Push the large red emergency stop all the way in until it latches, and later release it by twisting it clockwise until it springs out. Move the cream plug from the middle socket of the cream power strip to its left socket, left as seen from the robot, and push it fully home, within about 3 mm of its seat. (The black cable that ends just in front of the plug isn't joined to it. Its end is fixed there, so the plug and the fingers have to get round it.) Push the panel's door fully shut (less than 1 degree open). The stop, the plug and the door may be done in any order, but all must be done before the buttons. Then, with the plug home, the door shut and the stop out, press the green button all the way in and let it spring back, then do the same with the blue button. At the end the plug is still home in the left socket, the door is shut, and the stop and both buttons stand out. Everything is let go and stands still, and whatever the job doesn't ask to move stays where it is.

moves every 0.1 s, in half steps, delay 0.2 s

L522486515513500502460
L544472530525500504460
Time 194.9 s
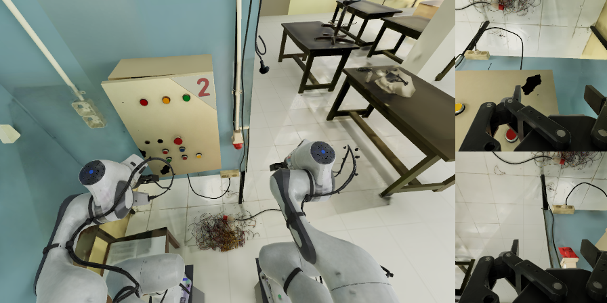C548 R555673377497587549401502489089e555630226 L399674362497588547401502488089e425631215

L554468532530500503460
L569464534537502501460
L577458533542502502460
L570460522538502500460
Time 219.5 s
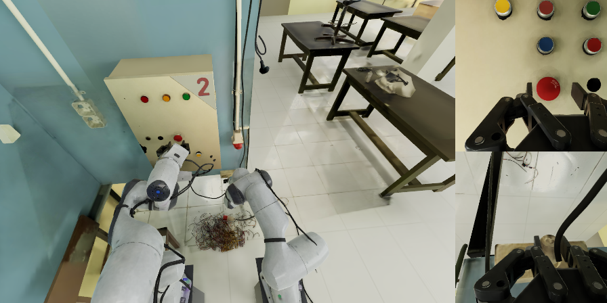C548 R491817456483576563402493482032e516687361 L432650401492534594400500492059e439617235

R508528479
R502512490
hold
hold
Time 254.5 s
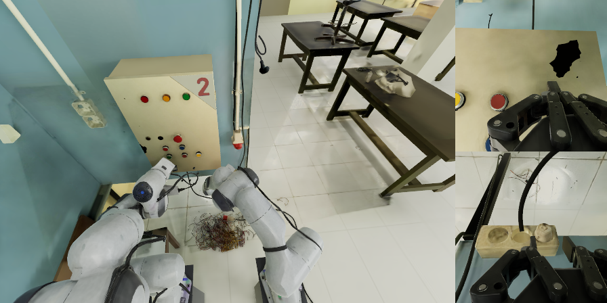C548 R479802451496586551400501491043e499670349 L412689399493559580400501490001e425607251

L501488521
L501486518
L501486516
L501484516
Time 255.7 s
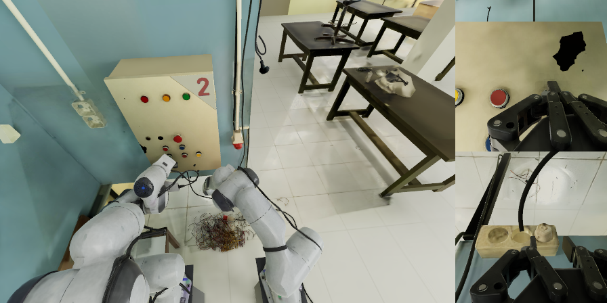C548 R479802451496586551400501491043e499670349 L412687403493559581400500492001e425606255

hold
L500498503
L500498508
L500498511
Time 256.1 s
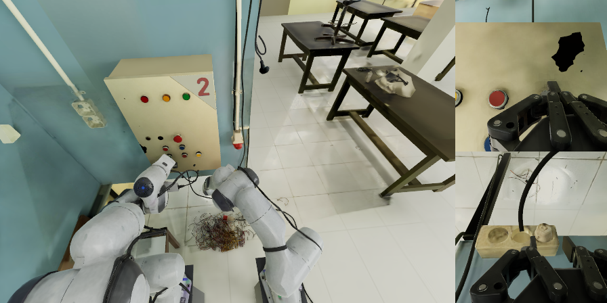C548 R479802451496586551400501491043e499670349 L412688403493559580400499492001e425606255

L499500514
L501502516
L501504516
L501504516
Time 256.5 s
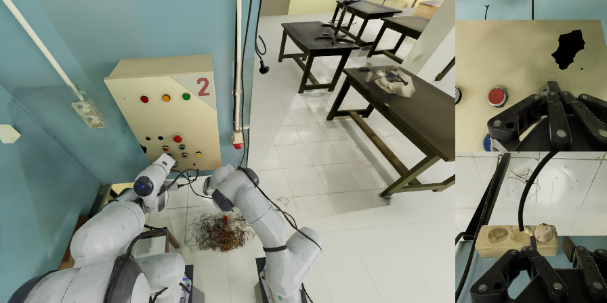C548 R479802451496586551400501491043e499670349 L412687404493559580400499492001e425606255

L499504514
L501502513
L501502513
L501502513
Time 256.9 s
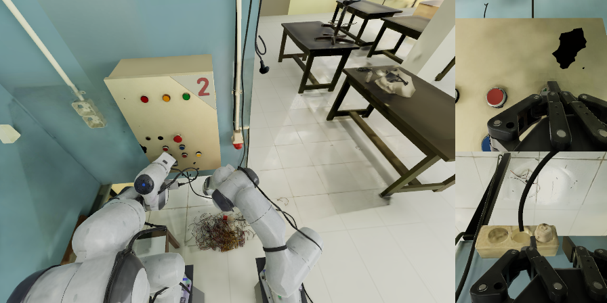C548 R479802451496586551400501491043e499670349 L412687405493559580400499492001e425605257

L501502513
L499500514
L499500514
L499500517
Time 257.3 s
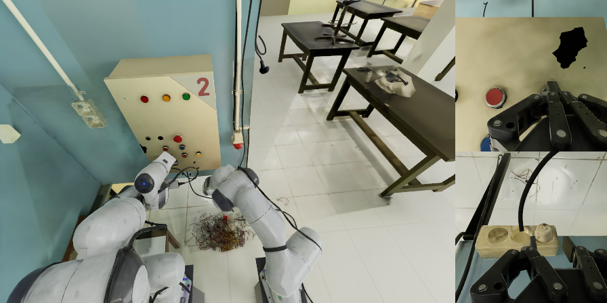C548 R479802451496586551400501491043e499670349 L412687406493560580400499492001e425605259

L499500517
L501500518
L499500520
L499500523
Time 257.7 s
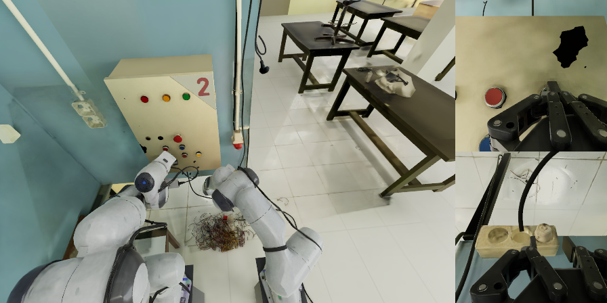C548 R479802451496586551400501491043e499670349 L412687407493560580400499492001e425605259

L499500525
L500500500500500500500
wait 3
L508494476
L517490451
L543468449
L566448450
L581430455506498497500
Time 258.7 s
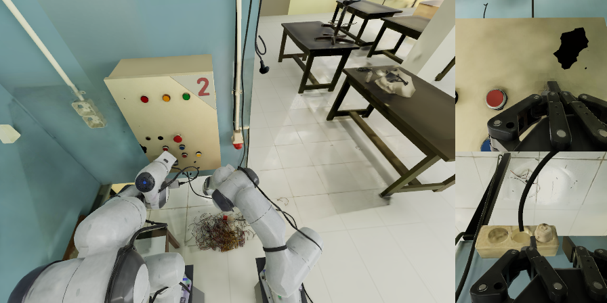C548 R479802451496586551400501491043e499670349 L413688406493561579400498492001e426605258

L581424458506496497500
L576424465506496497500
L573422470504496496500
L547442483504496496500
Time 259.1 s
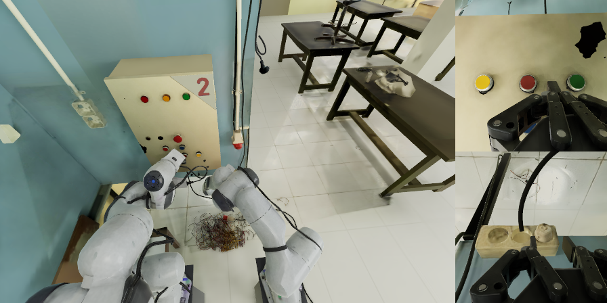C548 R479802451496586551400501491043e499670349 L426680403494560580400498494001e430609248

L521464494504496496500
L503482503502496496500
L493494504502496496500
L494496508500496494500
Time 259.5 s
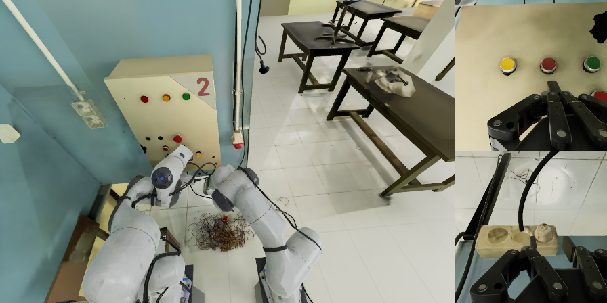C548 R479802451496586551400501491043e499670349 L434672402494559580400498494001e434612241

L499498514500496494500
L502498514500498494500
L504500513500498494500
L504500510500498494500
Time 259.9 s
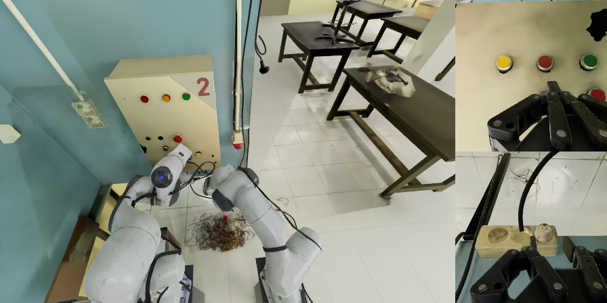C548 R479802451496586551400501491043e499670349 L432671402492559581400497492001e435612242

L504500507500498494500
L505500506502500493500
L504500504502500493500
L504500504500500494500
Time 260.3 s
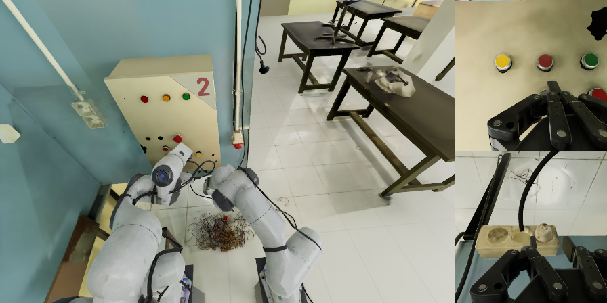C548 R479802451496586551400501491043e499670349 L432671403492559580400497492001e435612243

L506500503
L507498502
L507500502
L506500500
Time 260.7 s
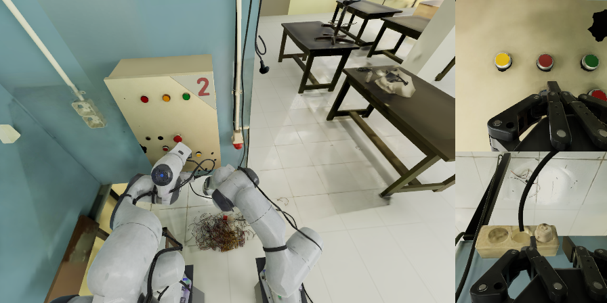C548 R479802451496586551400501491043e499670349 L432671404492559580400500491001e435611243

hold
hold
hold
hold
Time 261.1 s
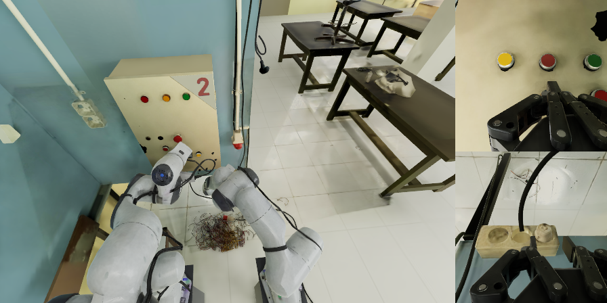C548 R479802451496586551400501491043e499670349 L433671404493559580400500492001e435611244

L497500503
L497500508
L497500511
L497500514
L495498515
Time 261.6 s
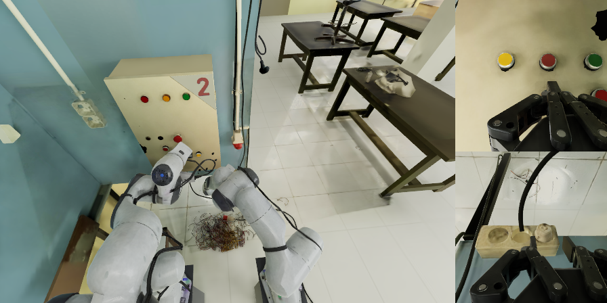C548 R479802451496586551400501491043e499670349 L433671404494559580400500492001e435611244

L494498517
L492498515
L490498515
L488498514
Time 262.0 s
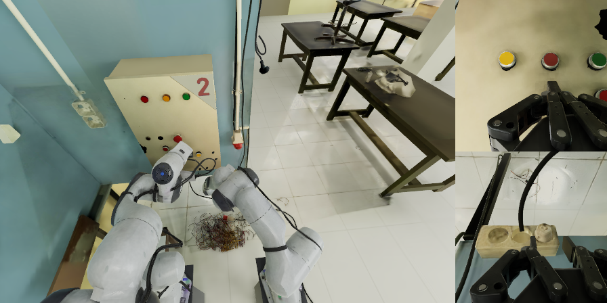C548 R479802451496586551400501491043e499670349 L434672406494559580400500493001e434610246

L488496514
L488496514
L488496514
L487496515
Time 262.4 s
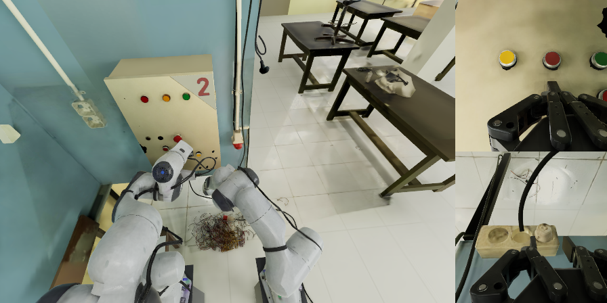C548 R479802451496586551400501491043e499670349 L434672407495559580400501493001e434610248

L487496515
L487496518
L487496518
L488496519
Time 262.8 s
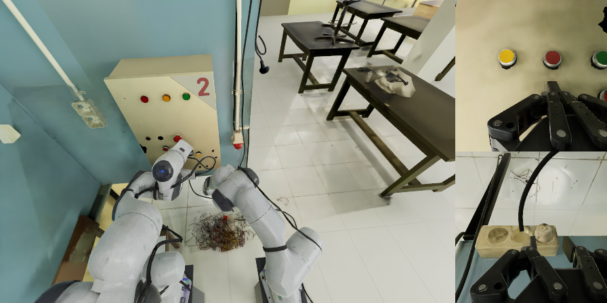C548 R479802451496586551400500491043e499670349 L434672408495559580400501493001e434609248

L500500500500500500500
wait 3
L496498481501498501500
L493496466
L494496446501498501540
L494496432503498503540
L494496423501496504540
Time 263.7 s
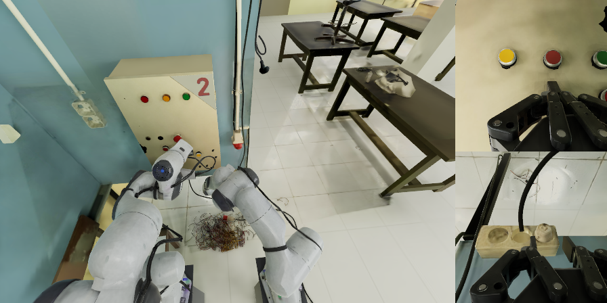C548 R479802451496586551400500491043e499670349 L434672408495559580400501493002e434609248

L490496422501496504536
L487496433500494503524
L485496440500494503512
L485498446
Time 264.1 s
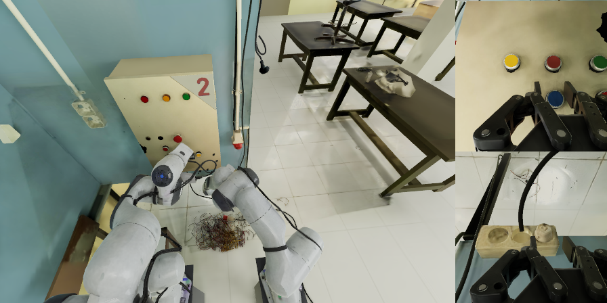C548 R479802451496586551400500491043e499670349 L435672403496559581400501494044e433611243

L488500449
L488502449
L488502449
L488500449
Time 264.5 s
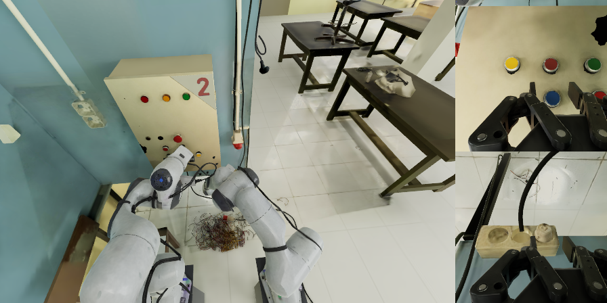C548 R479802451496586551400500491043e499670349 L435671399495559581400501494051e433614238

L488500454
L487500460
L486500464
L484502468
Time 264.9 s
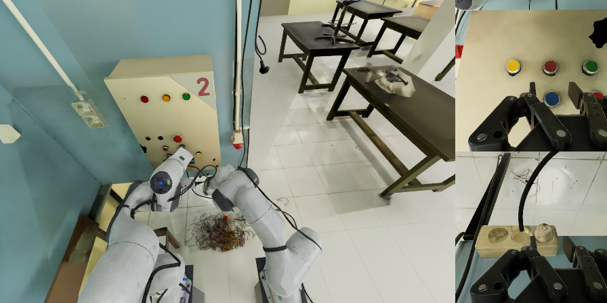C548 R479802451496586551400500491043e499670349 L436671397495559580400500494051e433616235

L486502470
L490496474
L494490479
L498486486
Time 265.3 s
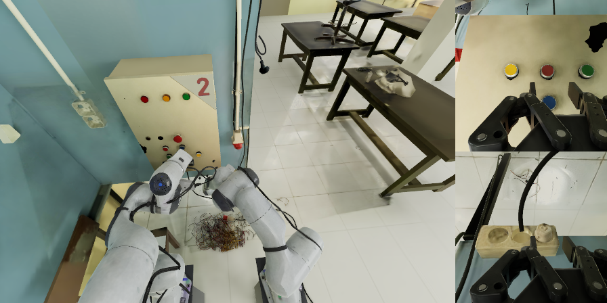C548 R479802451496586551400500491043e499670349 L435673394494560580400500493051e433617233

L500488494
L500494500
L501498504
L503502506
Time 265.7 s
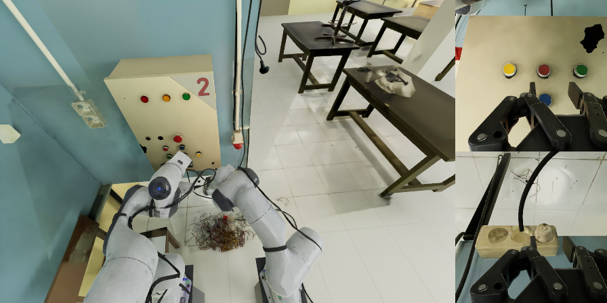C548 R479802451496586551400500491043e499670349 L434671392493559580400500491051e433620229

L501502507
L501502507
L501502507
L501502507
L501502507
L501502507
L501502507
L501502507
L501502507
L503500506
L503498506
L503496506
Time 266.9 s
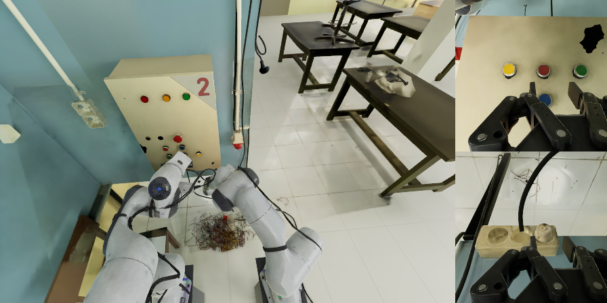C548 R479802451496586551400500491043e499670349 L434672392493559580400500491051e433620228

L501494504
L501496504
hold
hold
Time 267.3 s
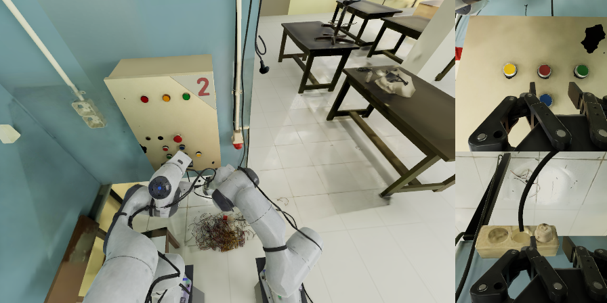C548 R479802451496586551400500491043e499670349 L434672392493559580400500492051e433619229

hold
hold
hold
hold
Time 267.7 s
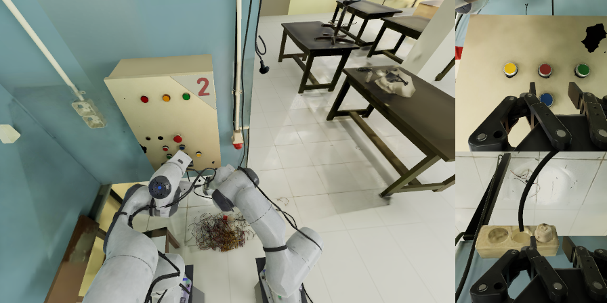C548 R479802451496586551400500491043e499670349 L434671392494559580400500492051e433619229

hold
hold
hold
hold
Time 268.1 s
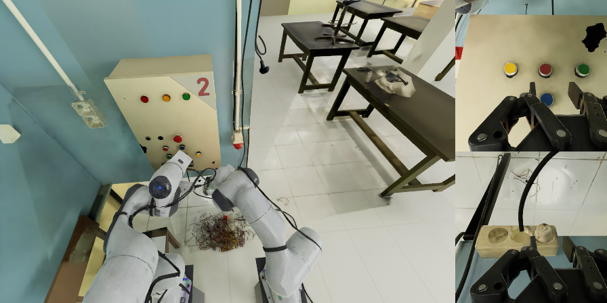C548 R479802451496586551400500491043e499670349 L434671392494559580400500492051e433619229

hold
hold
hold
hold
